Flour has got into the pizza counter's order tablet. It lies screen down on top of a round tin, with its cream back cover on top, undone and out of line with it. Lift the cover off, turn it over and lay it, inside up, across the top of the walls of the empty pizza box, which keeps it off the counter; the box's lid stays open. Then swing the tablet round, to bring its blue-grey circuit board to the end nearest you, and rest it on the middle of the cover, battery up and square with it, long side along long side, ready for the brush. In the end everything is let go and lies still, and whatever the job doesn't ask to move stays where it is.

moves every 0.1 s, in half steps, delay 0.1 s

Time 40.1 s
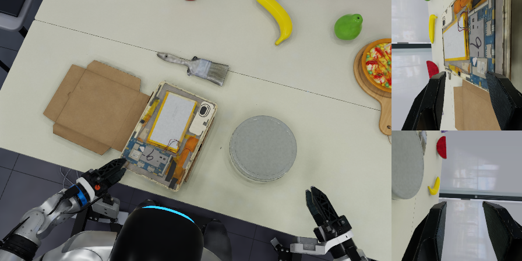C574 R557684273459508591496400508036e558662199 L456706291571534562482594470040e409672226

L440492515509508504500
L438496517508508506500
L446498515506506507500
L454502513504504507500e496506516
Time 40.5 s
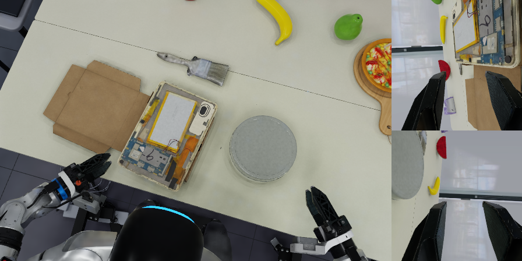C574 R557684273459508591496400508036e558662199 L448703294576527559482596479040e408671228

L463504508502500506500e498508509
L467506507500500506500
L469508507498498507500
L469508508500500508500
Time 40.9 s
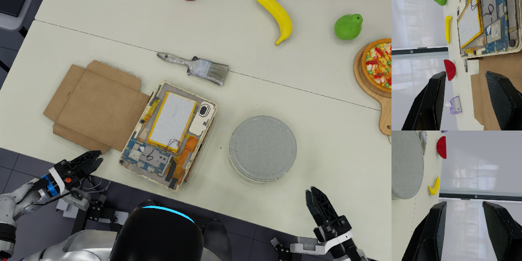C574 R557684273459508591496400508036e558662199 L445701295577525559482597483040e408672230

L471506508500500508500
L471506508500500508500
L471506508500498508500
L477508506498498507500
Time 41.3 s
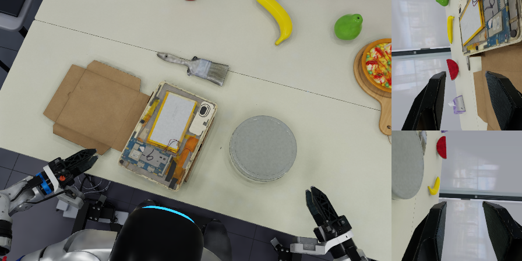C574 R557684273459508591496400508036e558662199 L442701295578523558482597486040e407672232

L481510505496498507500
L485510504496498507500
L487512504496496507500
L487512504496496507500
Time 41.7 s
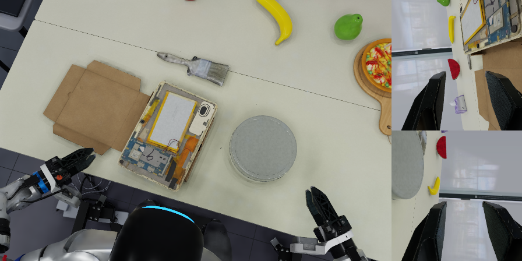C574 R557684273459508591496400508036e558662199 L441700296579522557482597486040e407673233

L487512504496496507500
L488510503496496507500
L494506502497498505500
L496502501
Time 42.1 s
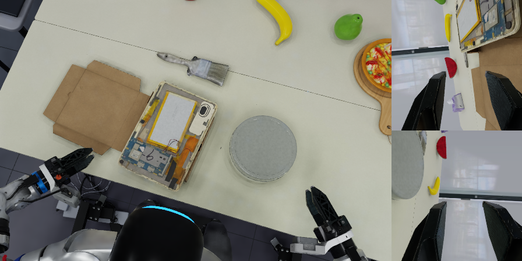C574 R557684273459508591496400508036e558662199 L440702296577526558479597484040e407672233

hold
hold
hold
hold
hold
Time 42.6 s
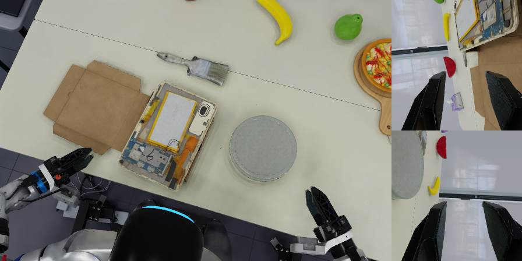C574 R557684273459508591496400508036e558662199 L440702296577526558479597484040e407672233

hold
hold
hold
hold
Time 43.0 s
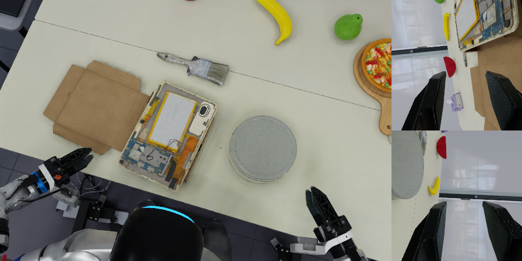C574 R557684273459508591496400508036e558662199 L440702296577526558479597484040e407672233

hold
hold
hold
hold
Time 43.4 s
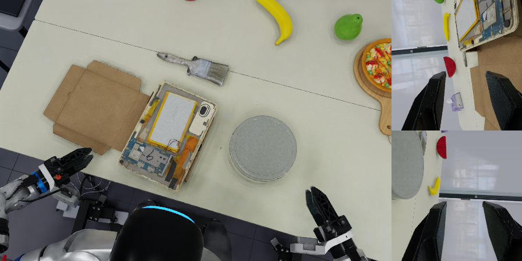C574 R557684273459508591496400508036e558662199 L440702296577526558479597484040e407672233

hold
hold
hold
hold
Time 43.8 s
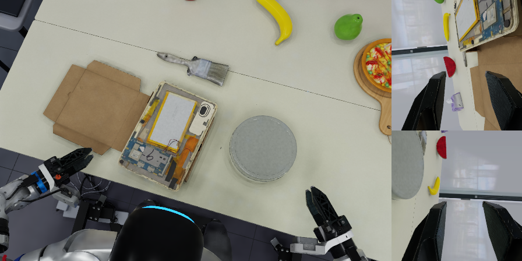C574 R557684273459508591496400508036e558662199 L440702296577526558479597484040e407672233

done
